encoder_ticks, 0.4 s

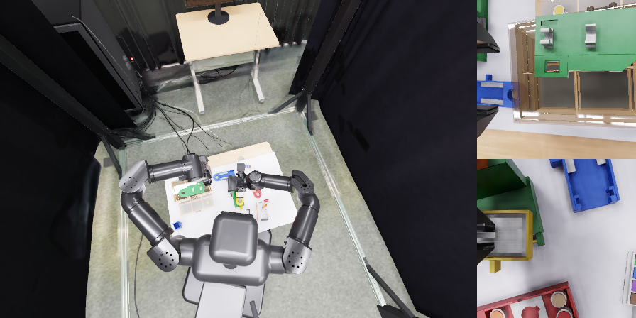R joints -80 -25 109 -101 -162 15 -68, 357 -15 66, -2 -1 -100, 9 -100 0, 12. L joints -108 47 -117 -117 -97 -64 12, 394 182 161, 5 -14 -99, 95 31 0, 58. Camera 66 -6 1294, 38 2 -92, 8 -100 2
1139,1765,3293,902,207,2214,1278,12,821,2588,722,714,940,1316,2190,58

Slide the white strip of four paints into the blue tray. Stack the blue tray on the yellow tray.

1092,1738,3279,899,201,2335,1276,11,821,2588,722,714,940,1316,2190,58
